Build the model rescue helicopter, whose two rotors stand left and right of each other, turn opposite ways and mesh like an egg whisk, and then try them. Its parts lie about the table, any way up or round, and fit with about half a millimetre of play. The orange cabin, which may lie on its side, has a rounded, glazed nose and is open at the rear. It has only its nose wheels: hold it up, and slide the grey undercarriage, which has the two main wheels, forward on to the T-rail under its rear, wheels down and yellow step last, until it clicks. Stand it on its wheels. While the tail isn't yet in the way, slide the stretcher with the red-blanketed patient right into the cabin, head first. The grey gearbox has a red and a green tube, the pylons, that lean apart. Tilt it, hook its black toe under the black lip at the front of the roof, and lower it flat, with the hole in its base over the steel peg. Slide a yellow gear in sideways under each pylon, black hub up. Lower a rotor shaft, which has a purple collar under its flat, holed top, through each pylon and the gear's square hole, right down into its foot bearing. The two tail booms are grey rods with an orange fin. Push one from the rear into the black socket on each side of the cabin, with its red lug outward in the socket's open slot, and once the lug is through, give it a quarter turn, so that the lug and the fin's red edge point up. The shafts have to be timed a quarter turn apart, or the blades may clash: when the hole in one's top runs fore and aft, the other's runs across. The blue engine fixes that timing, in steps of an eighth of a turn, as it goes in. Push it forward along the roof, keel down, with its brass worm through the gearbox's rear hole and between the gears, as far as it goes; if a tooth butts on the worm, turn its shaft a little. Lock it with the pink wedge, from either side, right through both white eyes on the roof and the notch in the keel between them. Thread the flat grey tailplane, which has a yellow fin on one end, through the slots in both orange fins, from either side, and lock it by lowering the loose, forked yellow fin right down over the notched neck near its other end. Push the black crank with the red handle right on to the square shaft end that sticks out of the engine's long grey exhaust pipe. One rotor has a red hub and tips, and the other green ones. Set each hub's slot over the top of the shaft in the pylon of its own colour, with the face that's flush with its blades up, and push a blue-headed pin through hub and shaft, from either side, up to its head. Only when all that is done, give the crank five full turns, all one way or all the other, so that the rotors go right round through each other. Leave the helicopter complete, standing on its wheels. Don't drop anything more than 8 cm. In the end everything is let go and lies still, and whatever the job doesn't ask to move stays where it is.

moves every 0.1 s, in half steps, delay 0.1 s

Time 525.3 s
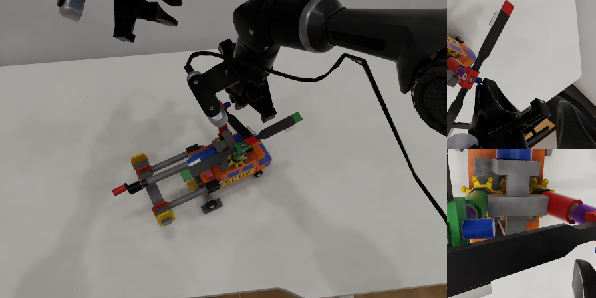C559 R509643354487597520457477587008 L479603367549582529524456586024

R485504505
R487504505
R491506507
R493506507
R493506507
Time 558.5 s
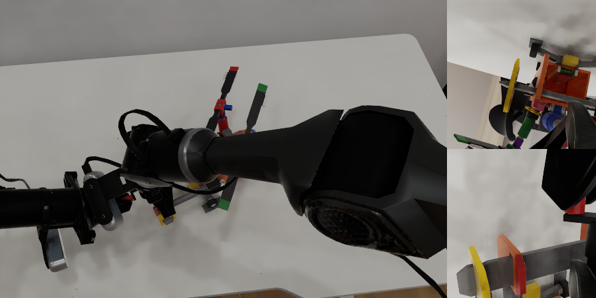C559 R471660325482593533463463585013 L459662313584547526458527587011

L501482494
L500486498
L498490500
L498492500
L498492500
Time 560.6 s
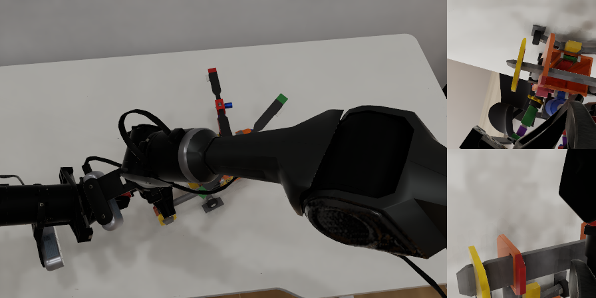C559 R471660325482593533463463585013 L459657313583548527457525587011

L495492508
L495492510
L493492511
L493492511
L493494511
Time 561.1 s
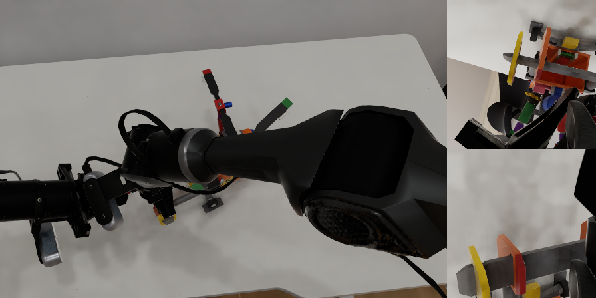C559 R471660325482593533463463585013 L458655314583548527457526587011

L493496513
L493498513
L490498515
L490500515
L493502513
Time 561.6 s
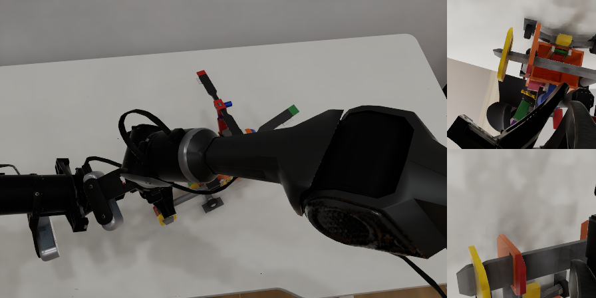C559 R471660325482593533463463585013 L457655317583549527457525587011

L493504511
L493504511
L495506512
L495508512
L495510510
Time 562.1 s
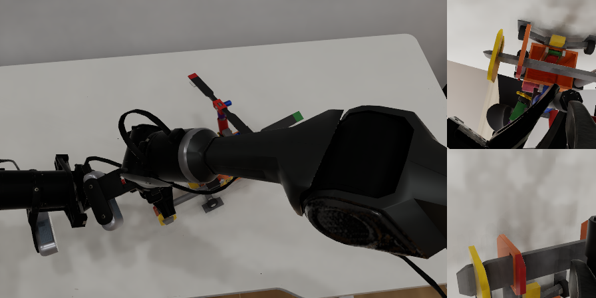C559 R471660325482593533463463585013 L456656318583549527458524587011

L495510508
L495512508
L497512508
L497514506
L498514504
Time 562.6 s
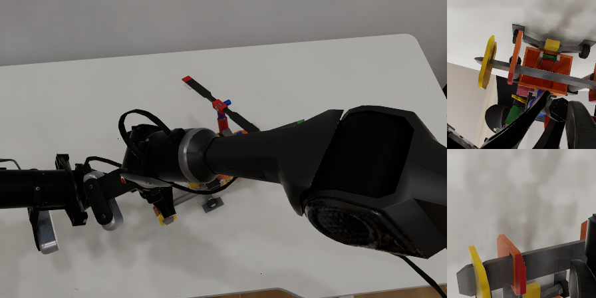C559 R471660325482593533463463585013 L456658319583549527457524587011

L500514502
L500514500
L500514498
L502514496
L503514494
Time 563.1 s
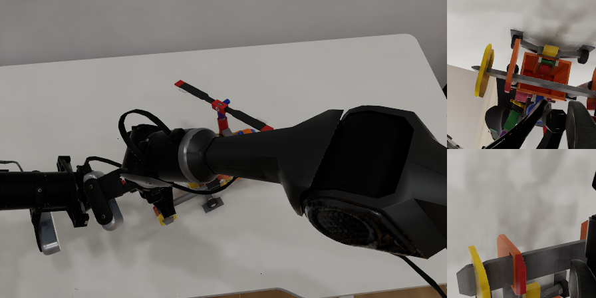C559 R471660325482593533463463585013 L456660319583549527458524587011

L505514492
L505514490
L505514488
L507512487
L508512485
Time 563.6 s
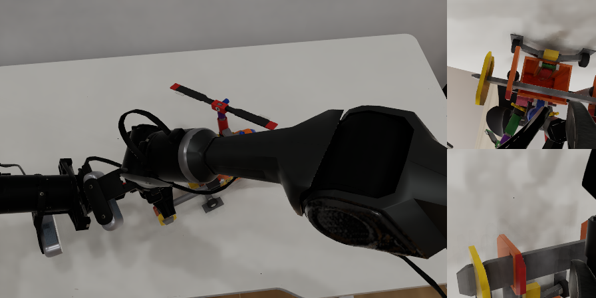C559 R471660325482593533463463585013 L456661319583549527458523588011

L508510485
L510510483
L510508483496502496490
L508508485496502496490
L508508485496502496490
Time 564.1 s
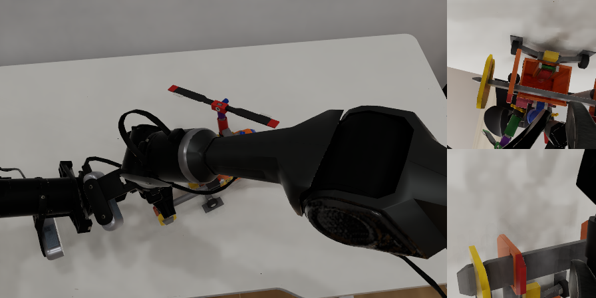C559 R471660325482593533463463585013 L456662318583549528457522587011

L507506487496502496490
L507506487496502496490
L507506487494502495490
L507504489
L505502492
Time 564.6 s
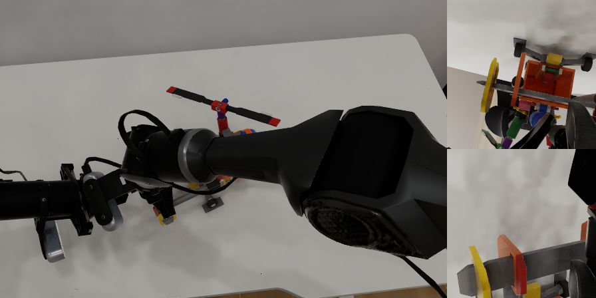C559 R471660325482593533463463585013 L457663317583548528457524587011

L502500496
hold
hold
hold
hold
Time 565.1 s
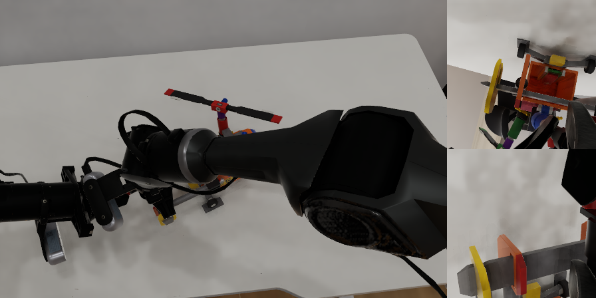C559 R471660325482593533463463585013 L457663317583548527457525587011

hold
hold
hold
hold
hold
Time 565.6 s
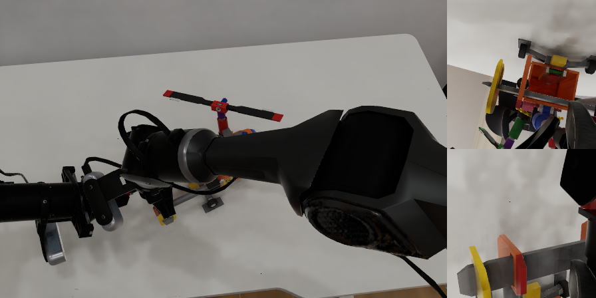C559 R471660325482593533463463585013 L457663316584548527458526587011

hold
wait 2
L502498498
L502498498502498502490
L502498496
L505498492
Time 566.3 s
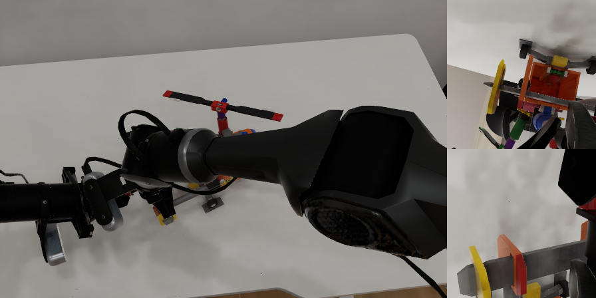C559 R471660325482593533463463585013 L458663315584548526458526587011

L503496494
L502496496
L502494498
L502494498
L502492498
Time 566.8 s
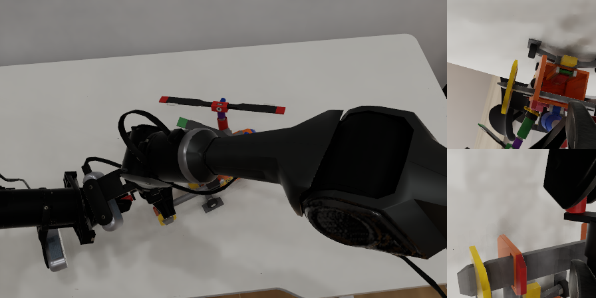C559 R471660325482593533463463585013 L459662313584547526458526587011

L502492498
L502490498
L502490498
L500488500502500502490
L500488500
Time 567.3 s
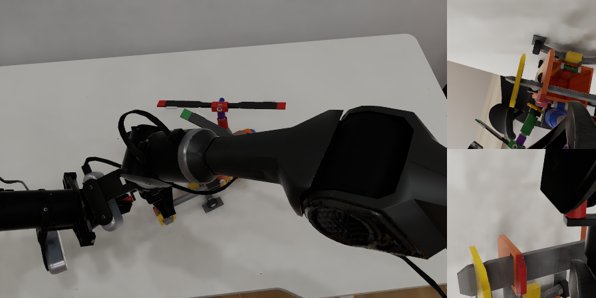C559 R471660325482593533463463585013 L459660312584547527458526587011

L500488500
L500488502
L500486504
L498486504
L497486506
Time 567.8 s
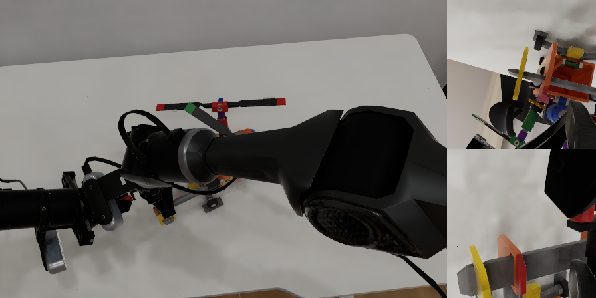C559 R471660325482593533463463585013 L460659312584547527458526587011

L495486508
L495486510
L495486510
L495488512
L493490511
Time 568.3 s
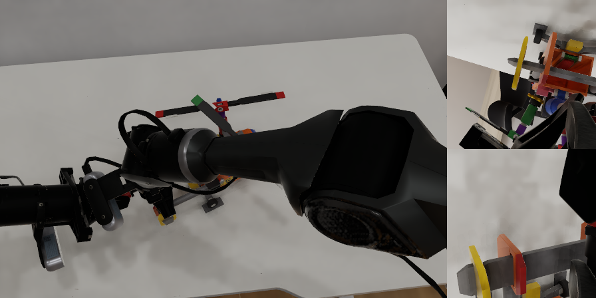C559 R471660325482593533463463585013 L459657313584547527457527586011

L493490511
L493490513
L490490517
L490490517
L490492519
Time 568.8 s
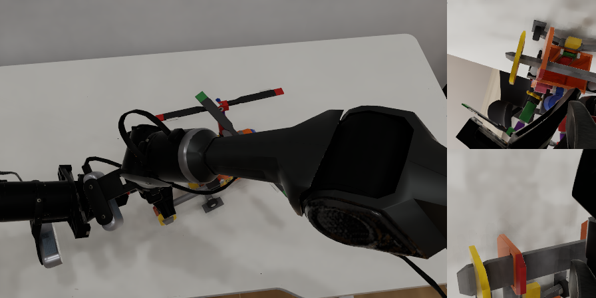C559 R471660325482593533463463585013 L459656314584547526458528586011

L490494521
L488496521
L488498523
L488500523
L488502523
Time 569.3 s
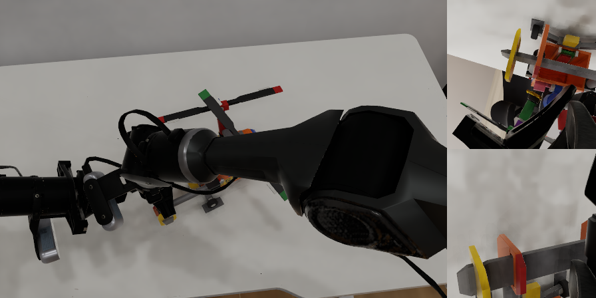C559 R471660325482593533463463585013 L458655315584547525459527587011

L488506521
L490508519
L490510519
L492512517
L493514513
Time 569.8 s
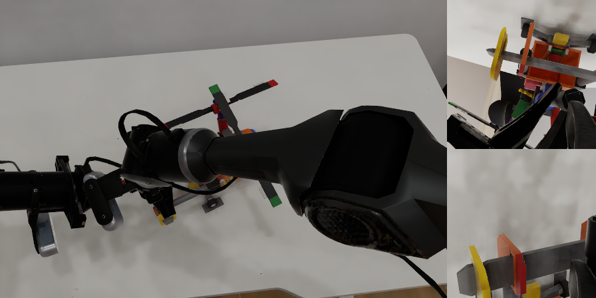C559 R471660325482593533463463585013 L456656318584547526459525587011

L495514512
L495516510
L497516508
L497514506
L498510504
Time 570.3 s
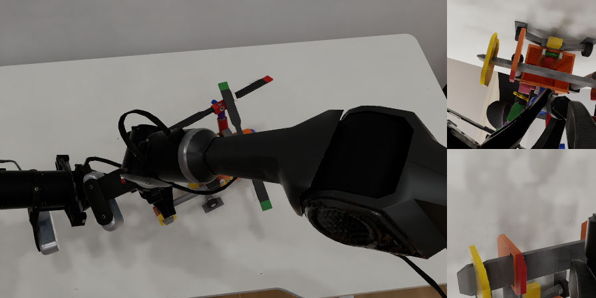C559 R471660325482593533463463585013 L456658319584547526458526587011

L498508504
L498508504
L498508504
L498506504
L500504502
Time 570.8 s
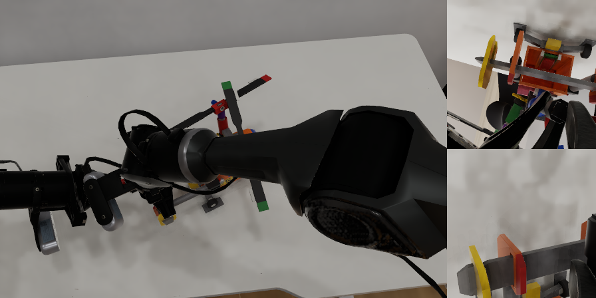C559 R471660325482593533463463585013 L456658319584547527458525587011

L500504502
hold
hold
hold
hold
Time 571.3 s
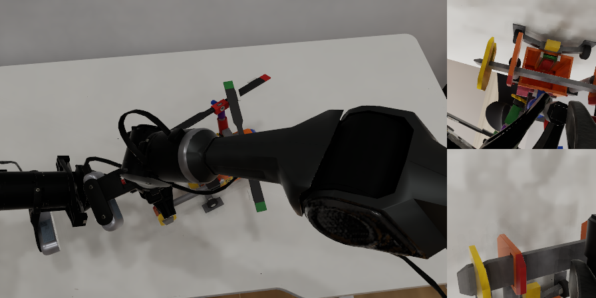C559 R471660325482593533463463585013 L456659319584548527458525587011

hold
hold
hold
hold
hold
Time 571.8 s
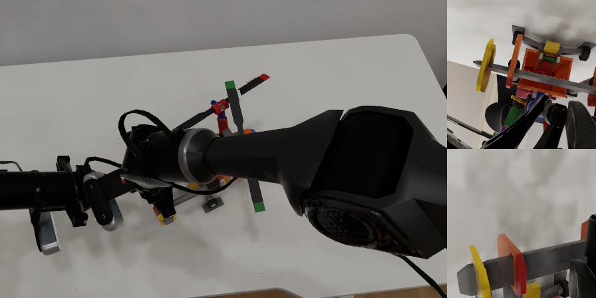C559 R471660325482593533463463585013 L456659319584548527458525587011

R500498500500500500514 L500498500500500500514
R500500500500500500514 L500498500500500500514
R502500500500500500509 L498500500500500500510
R504500504 L494500501
R504500504 L492498503
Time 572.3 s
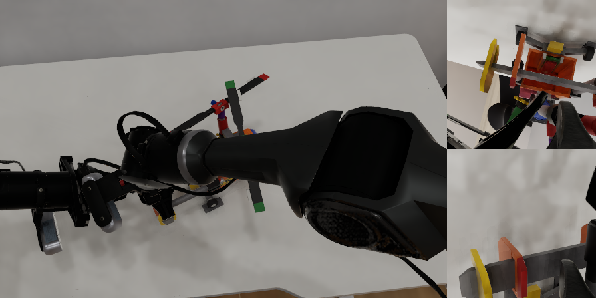C559 R470660325481593533463462585026 L457659319584548526459525587023

R506500505 L492500503
R506484497 L482492496
R509470491 L471484489
R512454485 L459476484
R512446481 L460470478
R510456483 L470474479
R510464483 L476478479
